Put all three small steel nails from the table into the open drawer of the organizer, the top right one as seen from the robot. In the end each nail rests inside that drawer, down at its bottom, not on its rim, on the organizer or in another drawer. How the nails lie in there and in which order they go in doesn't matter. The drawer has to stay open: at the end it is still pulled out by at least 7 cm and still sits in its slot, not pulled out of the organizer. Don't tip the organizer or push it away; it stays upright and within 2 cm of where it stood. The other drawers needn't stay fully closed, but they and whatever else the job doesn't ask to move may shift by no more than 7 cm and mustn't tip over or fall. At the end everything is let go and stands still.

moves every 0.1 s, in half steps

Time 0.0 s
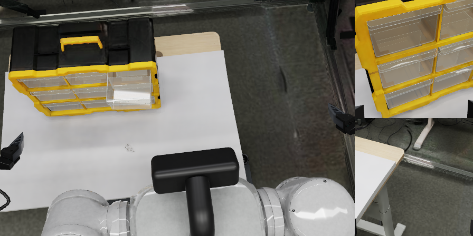C571 R604706332461558572588499548080e610674211 L399706311522558578596500473080e425708206

R499500504e503498503
R494502513501498498500e509496510
R485504525501496496500e521490520
R475508536499492496500e531484532
R464512545499490496500e540480543
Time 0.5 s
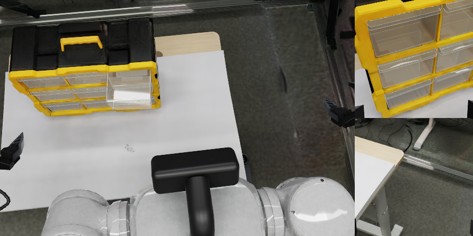C571 R602707338461558571586496550080e614672216 L399706311522558578596500473080e425708206

R454516554500488494500e546478556
R441522560500486494500e549476568
R427526564499484496500e550476581
R415534564498484495500e548476593
R403542562498484495500e545478604
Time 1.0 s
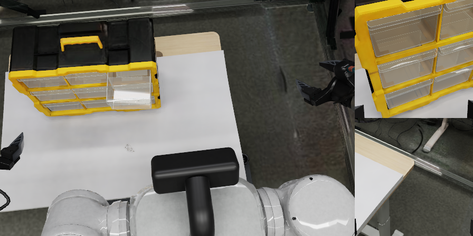C571 R586713355457560567580491559080e626666235 L399706311522558578596500473080e425708206

R386550554497482497500e539480615
R373556543495482496500e530486622
R364564532495482496500e518492631
R355570516494480498500e506500635
R348576499492482499500e493508637
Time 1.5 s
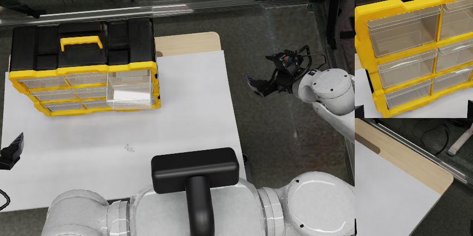C571 R554728365451563560571490569080e631664266 L399706311522558578596500473080e425708206

R347578483490484499500e480516637
R345576466490482499500e466526634
R349578448490482499500e452530627
R354576433488484498500e443538618
R364572417488486498500e431544607
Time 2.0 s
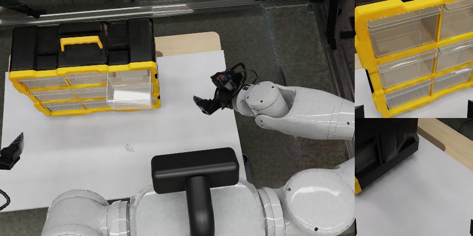C571 R518746355446569548563495578080e620671298 L399706311522558578596500473080e425708206

R371564407490486499500e425546595
R381560398489484496500e418548584
R393552393491486497500e416550571
R407542396493488496500e417548558
R419534396491488495500e419544546
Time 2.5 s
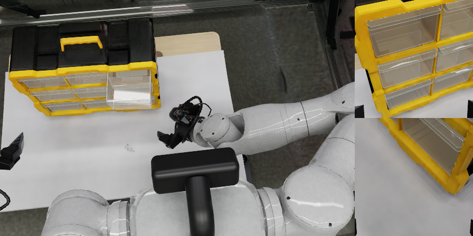C571 R491759331444574538555498583080e601683316 L399706311522558578596500473080e425708206

R430524402492488497500e425540533
R444520411494490498500e432534525
R457516422497490497500e441530518
R466510438497492497500e451524513
R476506454496494499500e464518507
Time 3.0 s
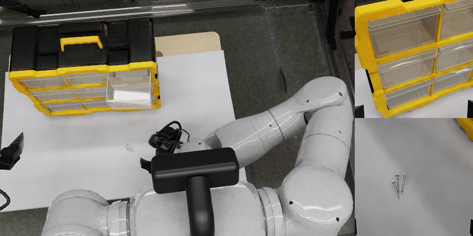C571 R480763313444576532549500587080e586690322 L399706311522558578596500473080e425708206

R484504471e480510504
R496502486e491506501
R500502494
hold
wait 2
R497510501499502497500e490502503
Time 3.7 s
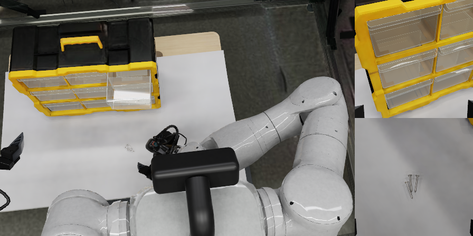C571 R478764311444577531548500588080e582692323 L399706311522558578596500473080e425708206

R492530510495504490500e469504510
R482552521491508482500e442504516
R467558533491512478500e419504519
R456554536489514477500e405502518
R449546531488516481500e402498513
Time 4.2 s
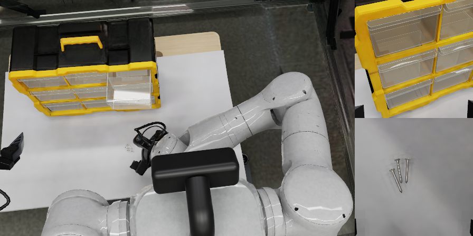C571 R473778315462589526557500582080e567692326 L399706311522558578596500473080e425708206

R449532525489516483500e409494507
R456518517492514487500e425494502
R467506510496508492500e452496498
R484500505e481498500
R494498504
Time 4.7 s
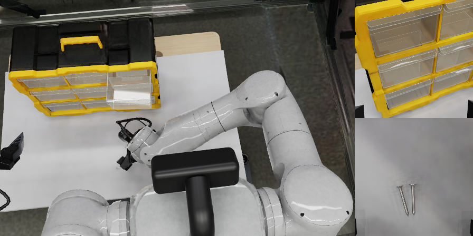C571 R466782318471593524563499578080e553692326 L399706311522558578596500473080e425708206

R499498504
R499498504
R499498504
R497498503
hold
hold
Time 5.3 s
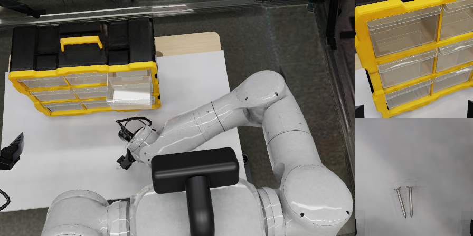C571 R466782318471593524563499577080e553692326 L399706311522558578596500473080e425708206

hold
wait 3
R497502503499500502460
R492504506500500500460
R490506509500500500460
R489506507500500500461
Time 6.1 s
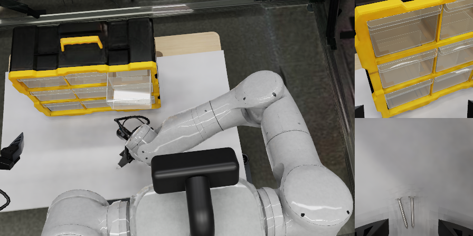C571 R464782320471593524563500578028e552692326 L399706311522558578596500473080e425708206

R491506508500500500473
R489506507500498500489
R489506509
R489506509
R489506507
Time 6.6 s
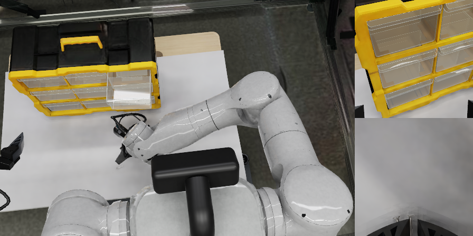C571 R461783322471593524563500578007e550692326 L399706311522558578596500473080e425708206

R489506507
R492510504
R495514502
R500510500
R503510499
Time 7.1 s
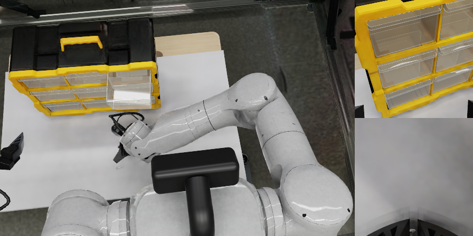C571 R459785323471593524563500578007e548693325 L399706311522558578596500473080e425708206

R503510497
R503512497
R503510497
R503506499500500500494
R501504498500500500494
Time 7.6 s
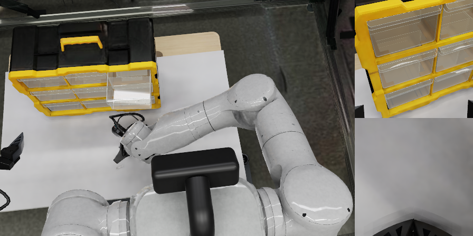C571 R460786323470593524563500578001e548693325 L399706311522558578596500473080e425708206

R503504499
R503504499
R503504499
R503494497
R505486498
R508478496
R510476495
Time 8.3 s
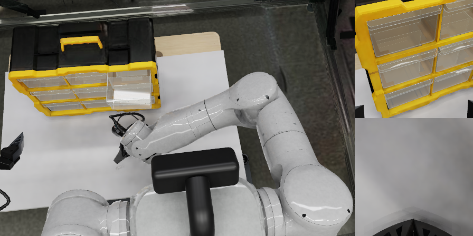C571 R460783322471593524562500578001e549692326 L399706311522558578596500473080e425708206

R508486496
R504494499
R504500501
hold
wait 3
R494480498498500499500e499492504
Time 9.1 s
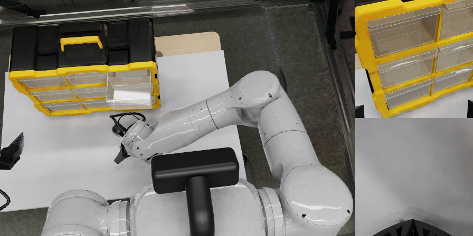C571 R461781322471593523563500578001e550690326 L399706311522558578596500473080e425708206

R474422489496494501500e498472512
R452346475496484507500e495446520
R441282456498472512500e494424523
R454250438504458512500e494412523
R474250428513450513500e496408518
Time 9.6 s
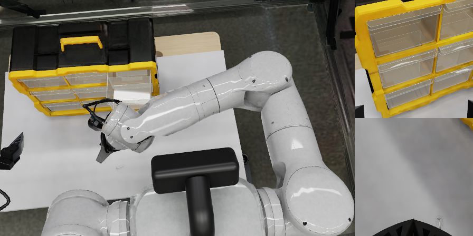C571 R453736311463592514543503590001e549676331 L399706311522558578596500473080e425708206

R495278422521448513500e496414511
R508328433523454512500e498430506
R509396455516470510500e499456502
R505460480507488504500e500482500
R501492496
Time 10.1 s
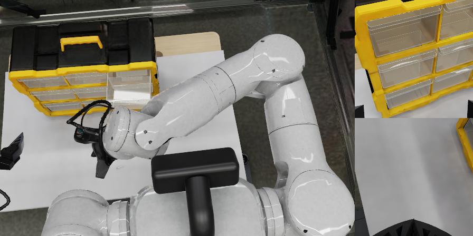C571 R454706300453587514517493598001e549662332 L399706311522558578596500473080e425708206

hold
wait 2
R502506526497512497500e506494502
R512518589488544492500e518480502
R529524662479580487500e535464503
R549518703477600486500e544454502
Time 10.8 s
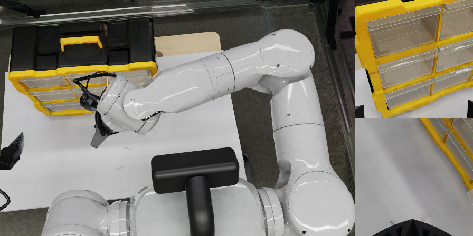C571 R457709321466592520553502585001e552658332 L399706311522558578596500473080e425708206

R561506692482596492500e540456499
R549500633491566497500e530470498
R524500559496528499500e513488498
R506502513
hold
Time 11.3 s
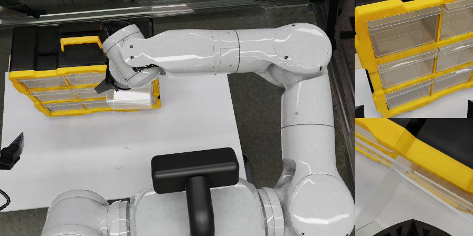C571 R465709343476594525581505558001e558653332 L399706311522558578596500473080e425708206

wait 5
R502512501493514502500
R501524503488526504500
R501530503486532504500
R499530502484532503500e496500501
R496530499484530505500e496502501
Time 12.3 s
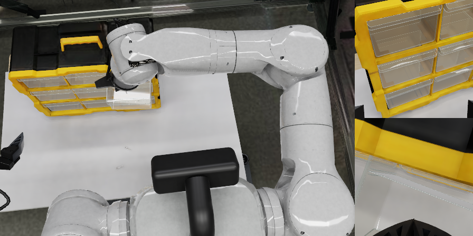C571 R465715343479596519592513536001e557655333 L399706311522558578596500473080e425708206

R499528504485532506500
R498530499484532505500
R500530500484532505500
R498530499488526504500
R498530499490520503500e500542500
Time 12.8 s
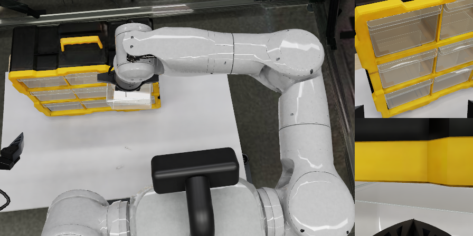C571 R465723344479597513598520508001e557660333 L399706311522558578596500473080e425708206

R500530500493510502500e500542500
R497528497
R497520501
R498518499
R499510502502502501514
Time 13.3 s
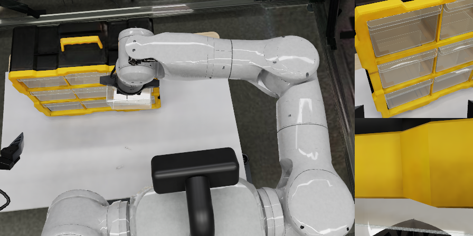C571 R465728344479597511598521505002e557666333 L399706311522558578596500473080e425708206

R500504500500502500510
R498500499500500500506
hold
hold
hold
R499494497
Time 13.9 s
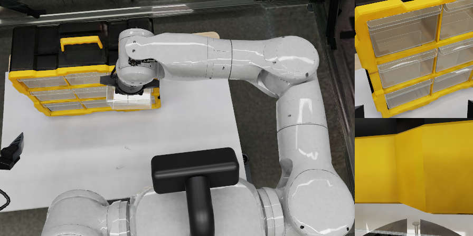C571 R465728344479597511598520504011e557666333 L399706311522558578596500473080e425708206

R498486499
R498476499e498504499
R496468499e498502499
R495468496504490501500
R497468497509482499500
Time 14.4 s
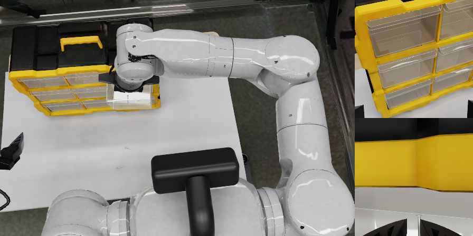C571 R465724344479597512598520507011e557665333 L399706311522558578596500473080e425708206

R499468496513474498500
R498468495516470497500
R499466496516468495500
R499466496516468495500
R500468494516470497500e503454497
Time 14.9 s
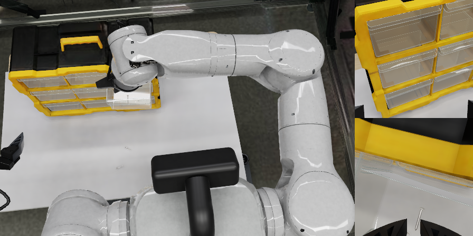C571 R466716343479596519593513535011e557660333 L399706311522558578596500473080e425708206

R500468494516470497500e506446496
R506470496516470495500
R504472493515468494500
R501484496510482497500
R500492500e503480497
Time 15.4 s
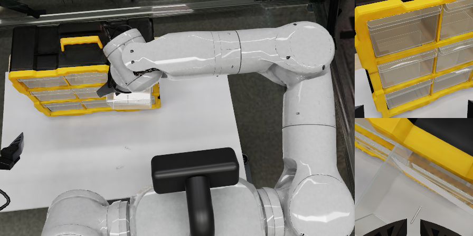C571 R466710341477594525582504558011e558651332 L399706311522558578596500473080e425708206

Re503484497
hold
hold
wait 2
R481500451502482501500e485504501
R447500340508444501500e451514500
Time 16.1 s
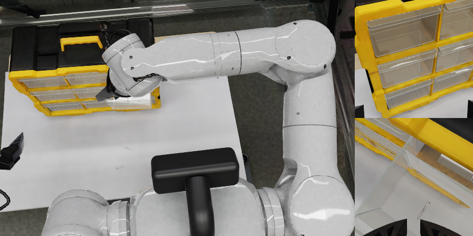C571 R465709339476594525580504560011e558649332 L399706311522558578596500473080e425708206

R435494253513414505500e421524496
R458490283511424506500e432522494
R486492398505464504500e470510496
R496496475501492503500
R498496499
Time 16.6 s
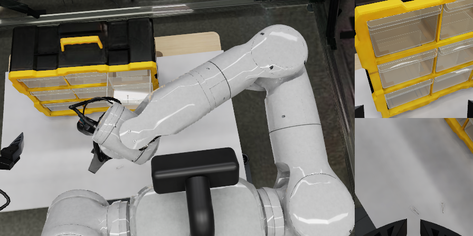C571 R457709302464592518545500589011e546652331 L399706311522558578596500473080e425708206

hold
hold
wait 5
R497510503e498504499
R490538509498504499500e497510501
R486576516494508498500e494516500
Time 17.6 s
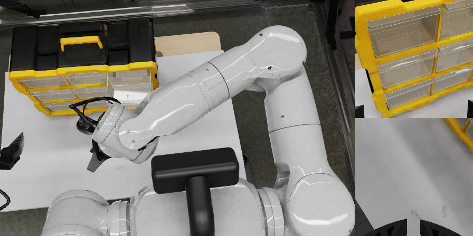C571 R455713303463591518547502589011e546654331 L399706311522558578596500473080e425708206

R485612525492510497500e491524501
R490640535495508496500e491532501
R501662540498506495500e489536501
R515672541e490536499
R531674540502496494500e490536499
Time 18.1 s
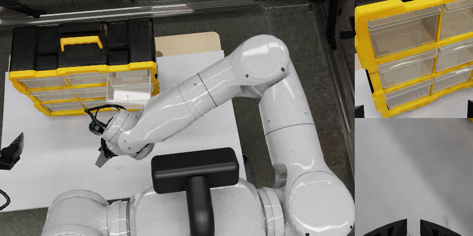C571 R453749312464592517550504586011e544662331 L399706311522558578596500473080e425708206

R545664536504490495500e492534497
R553648529504488495500e492532497
R556624521504486493500e492528497
R549594512503486492500e492522497
R532556507501492496500e496512499
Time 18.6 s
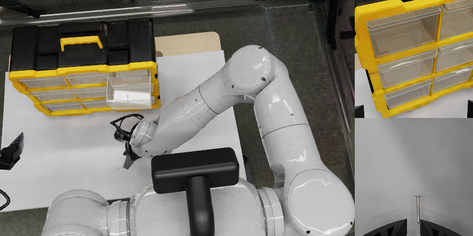C571 R464779318465593515540500591011e542669331 L399706311522558578596500473080e425708206

R513524505e498504499
R502506501
hold
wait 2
R492506504
R487512506
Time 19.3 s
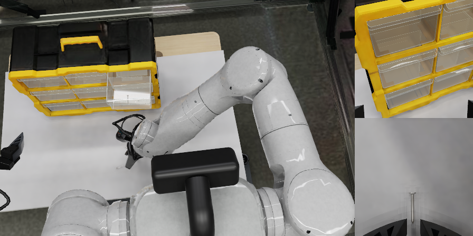C571 R464782319465593515540500592011e542669330 L399706311522558578596500473080e425708206

R490510503
R490510503
R488510504
R490510505
R495512502
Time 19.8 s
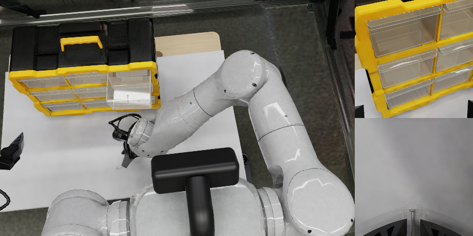C571 R461784320465593515540500592011e539671329 L399706311522558578596500473080e425708206

R497514501
R498510499
R498508499
R500508500
R502508501
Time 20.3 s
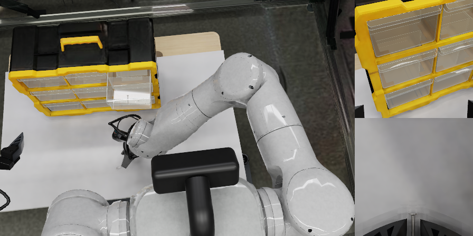C571 R461786320465593515540500592011e538673329 L399706311522558578596500473080e425708206

R500506500
R501504498500500500490
R501502498500500500490
hold
hold
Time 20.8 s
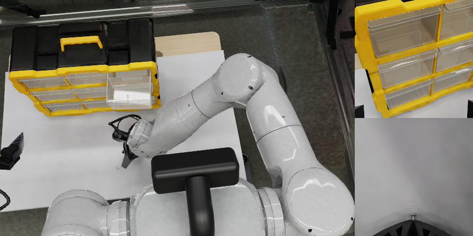C571 R461786320465593515540500592001e538673329 L399706311522558578596500473080e425708206

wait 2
R503494499
R503484499
R506474500
R508470501
R504482501
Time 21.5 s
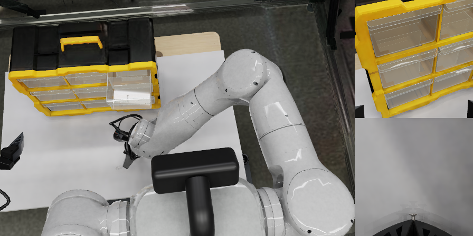C571 R462783319466593515540500592001e540671330 L399706311522558578596500473080e425708206

R499492502
R499496502
R499496504
R497496503
R497496503
R497496503
R497496503
R497496503
R499498504
hold
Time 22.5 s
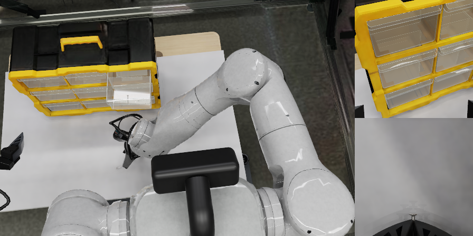C571 R462782319466593515540500592001e540670330 L399706311522558578596500473080e425708206

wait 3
R496490499e502496501
R485466495499504502500e504492501
R470430490497510501500e508484503
R460396482497512503500e509478503
R455368476498512506500e513472505
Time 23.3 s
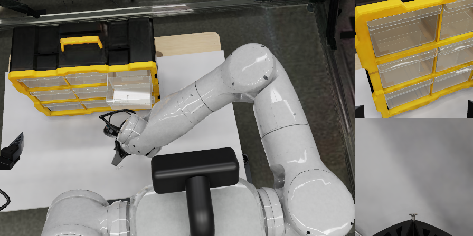C571 R457766317467593517547501588001e542666331 L399706311522558578596500473080e425708206

R464348471498508506500e515470505
R471332467500504506500e518466504
R483326469504500506500e518466504
R495332471508494507500e518468502
R504348476510490508500e518470502
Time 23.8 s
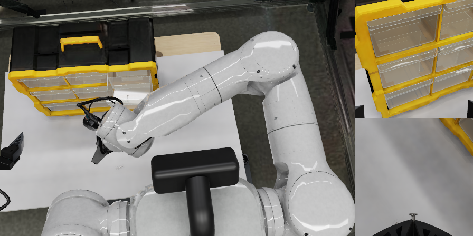C571 R454725310464591520548499588001e546658332 L399706311522558578596500473080e425708206

R511372480511490506500e516474501
R512402485511492506500e513480500
R507440492507494504500e508488501
R504476495e504496499
R503496499
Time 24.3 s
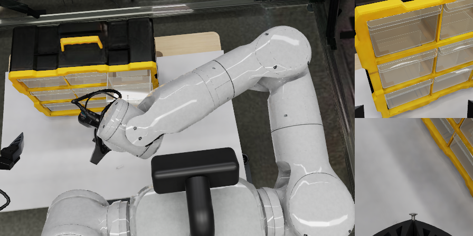C571 R456708308461589524543495590001e549654332 L399706311522558578596500473080e425708206

hold
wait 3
R504502518496508499500e504498499
R515508568491530495500e518492502
R529510626484554492500e535484502
R543508657481566493500e544480500
